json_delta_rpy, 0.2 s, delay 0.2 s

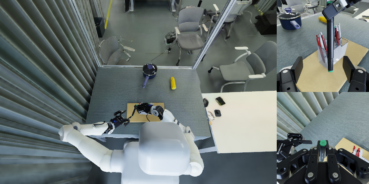R 400 92 253, 35 78 -51, 70 -58 -42, 15. L 352 160 199, 66 -67 -34, -71 -71 1, 70. Camera 2 47 1259, 47 3 -88, 3 -100 -2

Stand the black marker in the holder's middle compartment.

{"right": {"position": {"x": 11.0, "y": -22.0, "z": 10.1}, "rotation": {"roll": -3.6, "pitch": -2.5, "yaw": 0.1}, "grip": 0.00}, "left": {"position": {"x": -1.8, "y": 10.5, "z": 3.7}}}
